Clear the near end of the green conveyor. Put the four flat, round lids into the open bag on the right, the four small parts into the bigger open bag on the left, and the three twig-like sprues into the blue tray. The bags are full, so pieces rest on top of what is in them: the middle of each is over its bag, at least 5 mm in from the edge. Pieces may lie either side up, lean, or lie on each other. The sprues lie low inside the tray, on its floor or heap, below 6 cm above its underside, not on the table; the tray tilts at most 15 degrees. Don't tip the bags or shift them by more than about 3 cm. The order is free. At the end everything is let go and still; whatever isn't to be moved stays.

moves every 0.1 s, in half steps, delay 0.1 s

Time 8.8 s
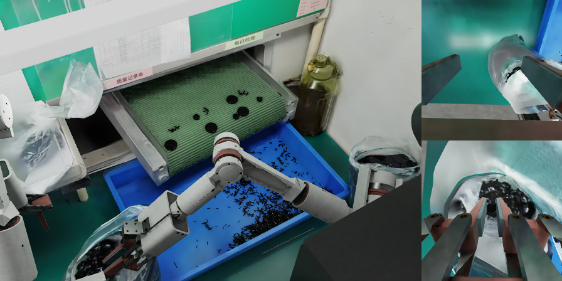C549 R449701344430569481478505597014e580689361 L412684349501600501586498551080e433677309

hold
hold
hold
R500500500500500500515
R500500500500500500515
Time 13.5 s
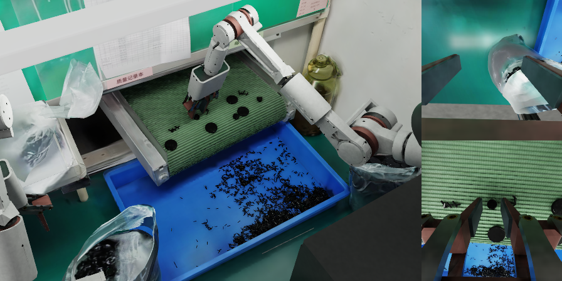C549 R489706456480594526580500560027e572665391 L412684349501600501586498551080e433677309

R499510502e509500512
R498514503e510500515
R501516507
R500506504500500500480
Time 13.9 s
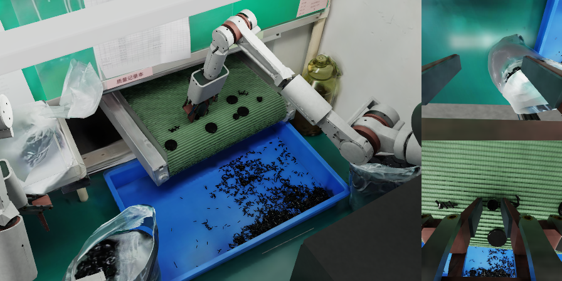C549 R489709456480595526579500561027e573665392 L412684349501600501586498551080e433677309

R500500500500502500480
R500502500500502500486
R502502501500500500493
R502502501500500500493
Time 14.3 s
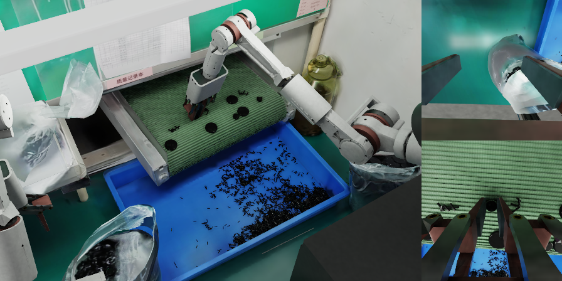C549 R488709456480594526580500560016e573665392 L412684349501600501586498551080e433677309

R502502501498500499493
R504490497
R506480494
R506476494
R506472494
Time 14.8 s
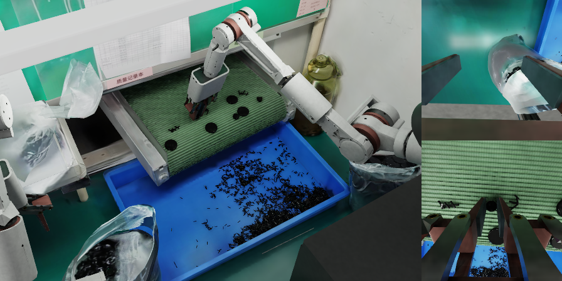C549 R489708455481595525580500560016e573665393 L412684349501600501586498551080e433677309

R505476496
R501488498
hold
hold
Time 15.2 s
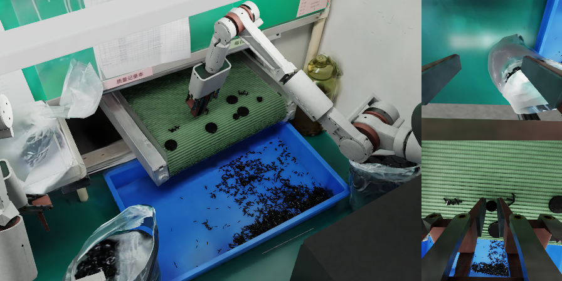C549 R490704455481595525580500560016e573664393 L412684349501600501586498551080e433677309

hold
R487496483501494503490e501508494
R449480437501478514490e500522479
R405458371501458526490e499538461
R382436302501440535490e500548443
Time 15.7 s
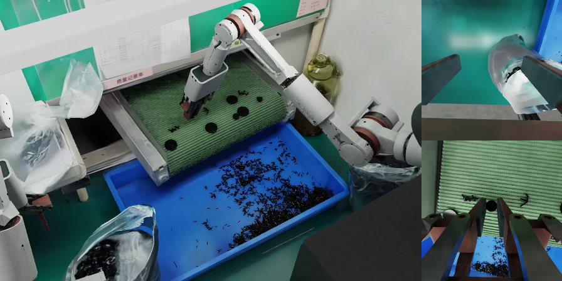C549 R483700446471593523572505569016e573667390 L412684349501600501586498551080e433677309

R384414246501426542490e502554432
R407396209503420548490e506554425
R445386195503422548490e506550425
R485390218501430542490e506540432
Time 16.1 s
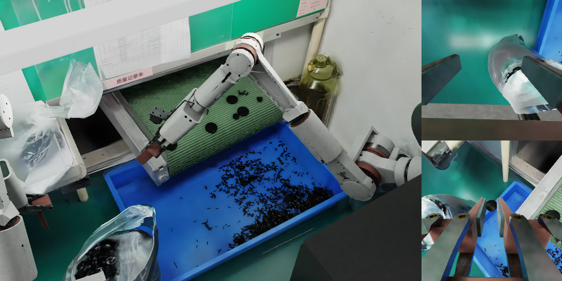C549 R462684399440580503529518594016e573676378 L412684349501600501586498551080e433677309

R510408274501444535490e505530446
R516444362502466522490e504518465
R509480448501488507490e502506485
R503496490
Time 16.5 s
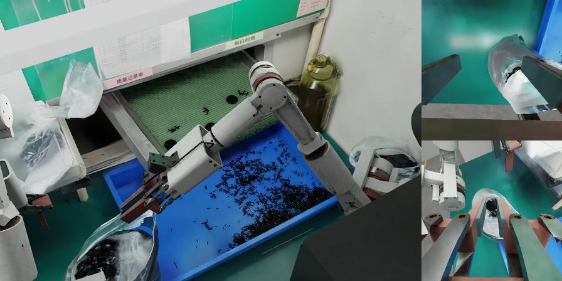C549 R461665351426563475483519597016e574683367 L412684349501600501586498551080e433677309

hold
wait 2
R481540489501496498490e507510492
R449636464507490492490e523530476
R441718446508488486490e535544462
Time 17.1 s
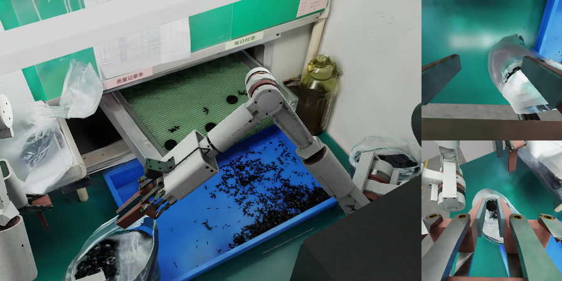C549 R457671349427563474481517597016e575684365 L412684349501600501586498551080e433677309

R466692451505490487490e532536468
R491592474502494492490e515516486
R498518495
hold
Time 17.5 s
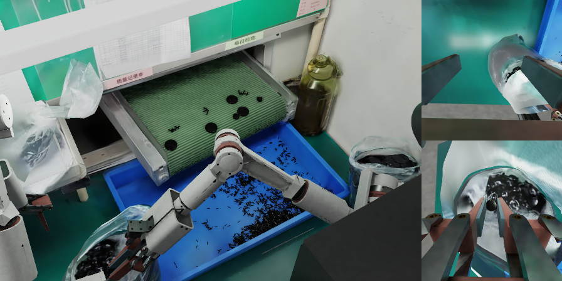C549 R452701342433569472476515596016e580690360 L412684349501600501586498551080e433677309

hold
hold
R500500500500500500514
R500500500500500500514
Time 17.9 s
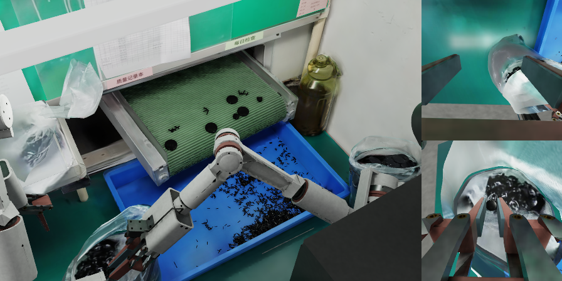C549 R451701342433569472476515596016e580690360 L412684349501600501586498551080e433677309

R500500500500500500512
hold
hold
hold
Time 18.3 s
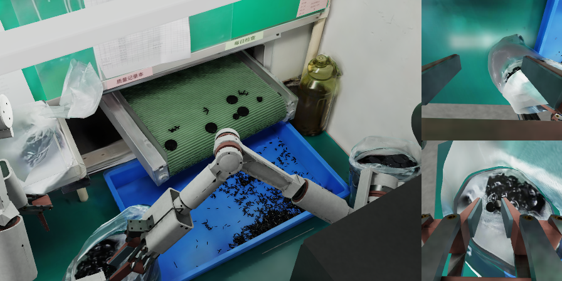C549 R451701342433569472476515596028e580690360 L412684349501600501586498551080e433677309

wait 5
R505482503501502503500e500500500
R521436516500506504500e496496500
R540390532499510506500e491492500
R552372543500514509500e488490500
R554386542500516509500e491492500
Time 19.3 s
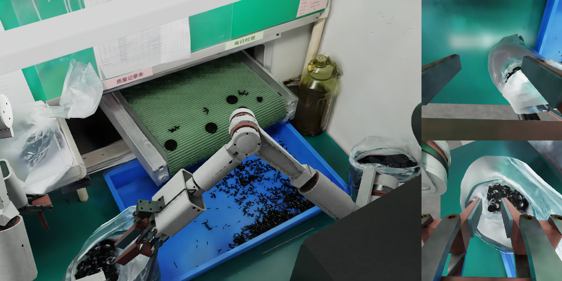C549 R457685346430567476480515597028e579689360 L412684349501600501586498551080e433677309

R541426530499512506500e493494501
R515472513e497496501
R503494504
hold
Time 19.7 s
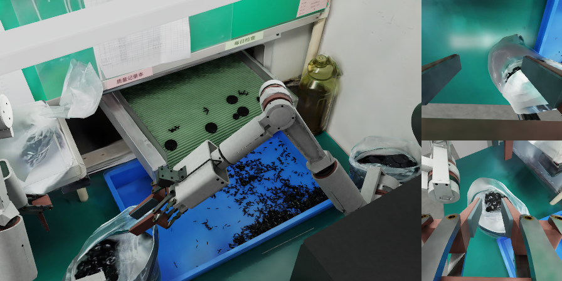C549 R464672351426564480486515598028e578688360 L412684349501600501586498551080e433677309

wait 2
R501504519501504498500e498498503
R501510572502514492500e494492510
R508520636503528486500e489484519
R523530687504538481500e488480525
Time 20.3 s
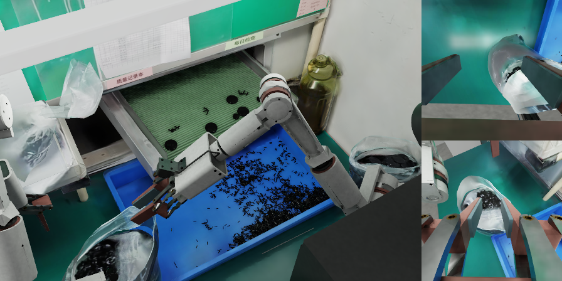C549 R464674361427567487495514599028e577687362 L412684349501600501586498551080e433677309

R547540717500544475500e488476530
R574546723495548472500e485472535
R593548709492550470500e486470538
R607550680488546468500e487468536
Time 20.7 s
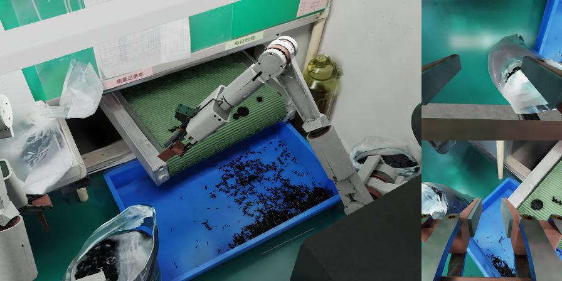C549 R477683406441580508530512595028e574682368 L412684349501600501586498551080e433677309

R609546644484538471500e488470534
R600540607484532475500e490474529
R579530572487524481500e493480521
R546518537492514491500e496488511
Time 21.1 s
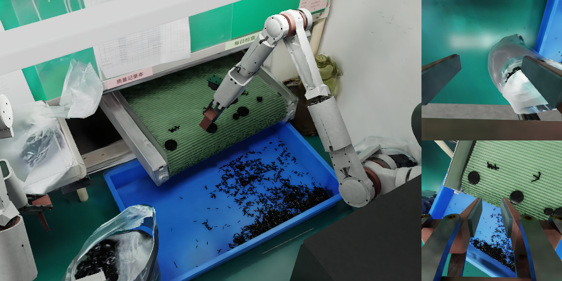C549 R497692433461591513555512582028e572676374 L412684349501600501586498551080e433677309

R515506513497506496500e500496504
R503502504
hold
hold
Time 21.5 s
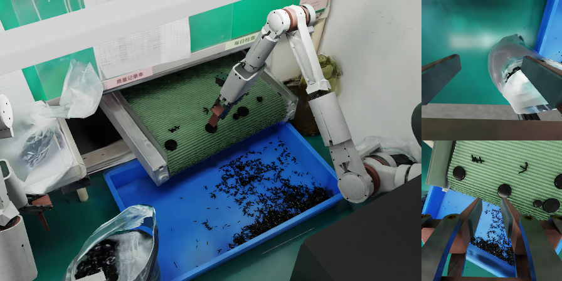C549 R502694437466593512560512579028e572675375 L412684349501600501586498551080e433677309

hold
R518506526499506497500e501496510
R558522588499522490500e502484529
R605536647499538481500e504470550
R634542661497542477500e507462561
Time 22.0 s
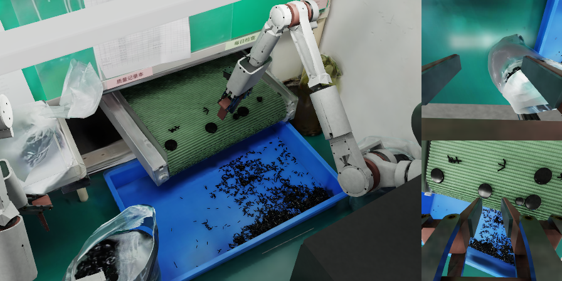C549 R512698450473595515570508571028e572673379 L412684349501600501586498551080e433677309

R628536632496534479500e507462557
R587522579496522486500e506472538
R533508530498508495500e502488517
R506500506
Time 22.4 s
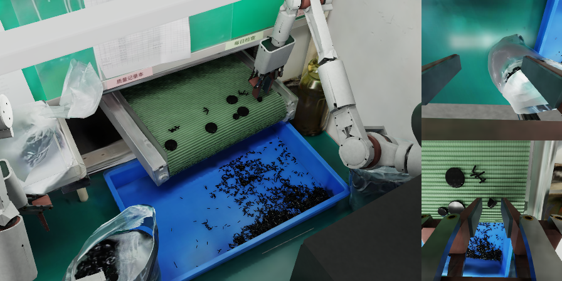C549 R534704473489598518584500554028e573667389 L412684349501600501586498551080e433677309

hold
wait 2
R499508502500484500500
R498516503500468500500
R500520504500480500500
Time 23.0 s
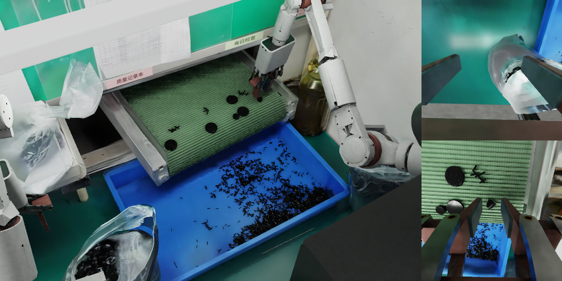C549 R533705473488598517579499561028e574667390 L412684349501600501586498551080e433677309

R501520503e527516517
R499512502e528516520
R506512506
R501514503
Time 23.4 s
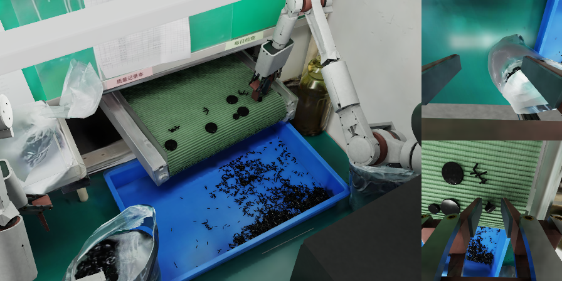C549 R533708474487598516575499566028e579670392 L412684349501600501586498551080e433677309

R499514502
R499508502500500500480e513506510
R500504500500502500480e513504510
R503502502498502499487
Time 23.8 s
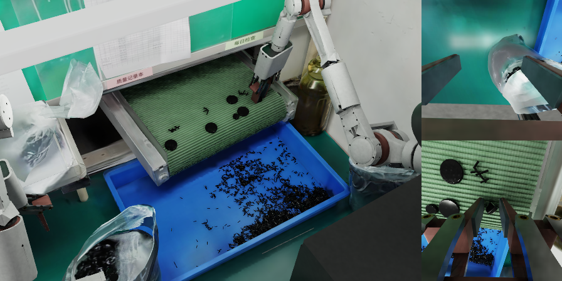C549 R532709474486598516575500566020e580671393 L412684349501600501586498551080e433677309

R502500501500500500492
R502500501500500500492
R502502501500500500492
R503490499
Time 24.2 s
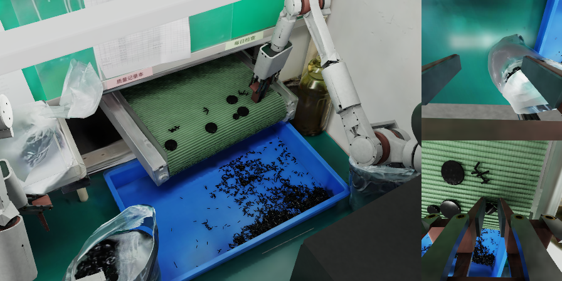C549 R532709474486598516575500566017e580671394 L412684349501600501586498551080e433677309

R505478496
R505474498
R504472497
R502476497e513498517
R501488498e514500515
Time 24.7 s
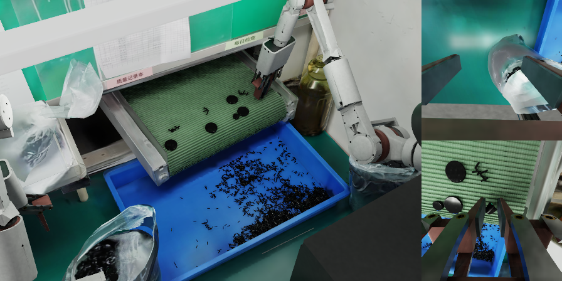C549 R533705473486598515575500566017e580670394 L412684349501600501586498551080e433677309

R505498503
hold
hold
R488498493502498501490e497502496
R448490471507492508490e495514481
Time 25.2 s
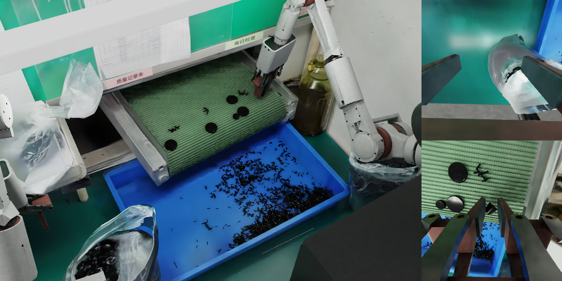C549 R533704473486598516575500566017e582671395 L412684349501600501586498551080e433677309

R399478434513482519490e493530459
R355468386516470525490e490542440
R325458330516460532490e490548423
R315444274513454537490e492552413
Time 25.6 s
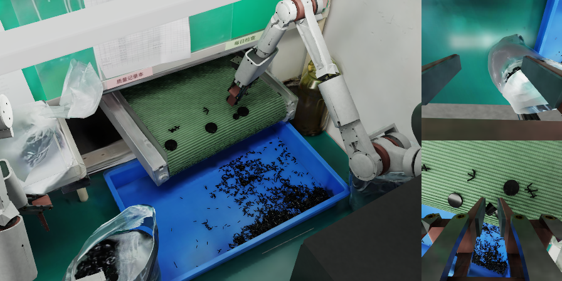C549 R509698455468592521563504578017e580676386 L412684349501600501586498551080e433677309

R326432223509446542490e493548407
R354424188501442542490e498544407
R430458311499468522490e498524446
R455458316498468520490e500518452
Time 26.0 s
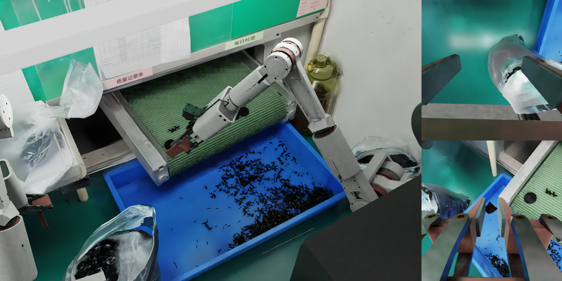C549 R476684401438578508529513595017e579685369 L412684349501600501586498551080e433677309

R456438261494458527490e501522441
R473438262492458526490e500518443
R493462358494476515490e502510464
R498486446498492503490e499504486
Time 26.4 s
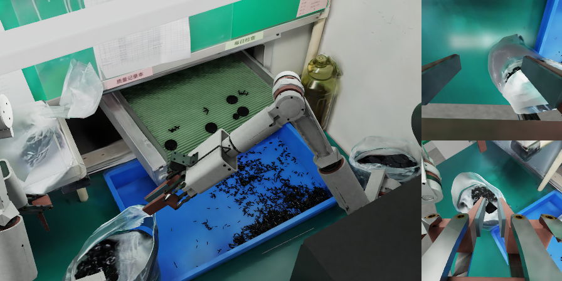C549 R469673359427567487501520598017e579689359 L412684349501600501586498551080e433677309

R499498490
hold
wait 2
R486514492500498500490e501500503
R456550475502494497490e501498510
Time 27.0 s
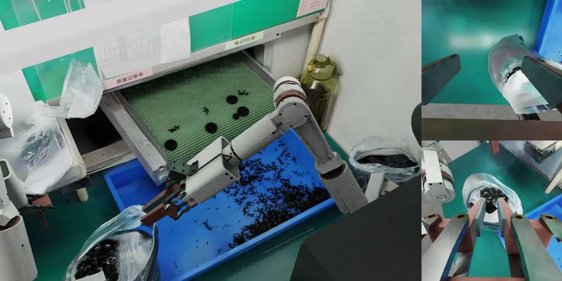C549 R468672355426566485499520598017e579689358 L412684349501600501586498551080e433677309

R430596461504490489490e496494519
R423628461504490484490e493490524
R437630474506494485490e495492525
R463594488504498489490e497494517
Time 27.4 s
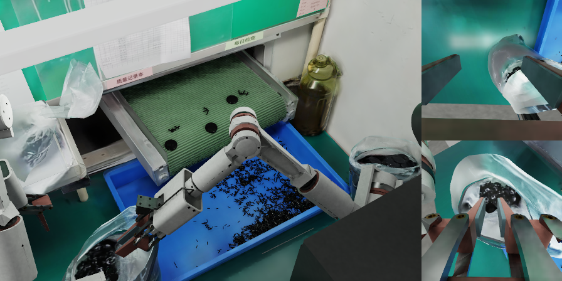C549 R455692348432571483494518598017e578688361 L412684349501600501586498551080e433677309

R488540498e499498506
R497506501
hold
hold
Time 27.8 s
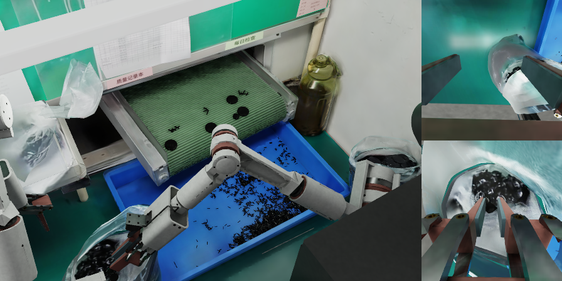C549 R452701347435574484495517598017e578687363 L412684349501600501586498551080e433677309

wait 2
R500500500500500500516
R500502500500500500516
R500500500500500500513
hold
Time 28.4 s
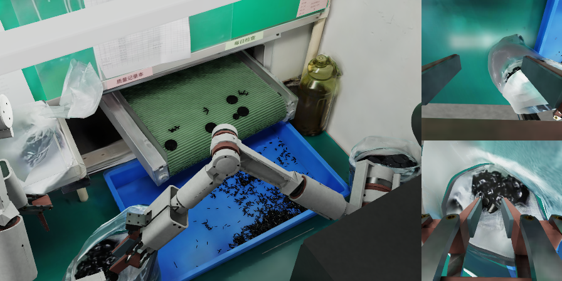C549 R452701347435574484495517598030e578687363 L412684349501600501586498551080e433677309

hold
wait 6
R510456499502500505500e497496505
R539364499503500511500e484480521
R566304501507500516500e473466531
